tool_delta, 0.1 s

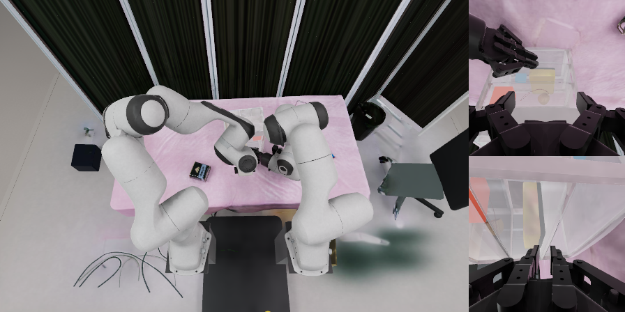R 45 1254 669, -83 20 53, 17 98 -11, 14. L 12 1111 601, -6 79 61, -99 0 -10, 78. Camera 1323, -2 89 45, 100 2 0

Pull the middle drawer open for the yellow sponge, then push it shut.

R502501503500500500489 L493503493500504500501
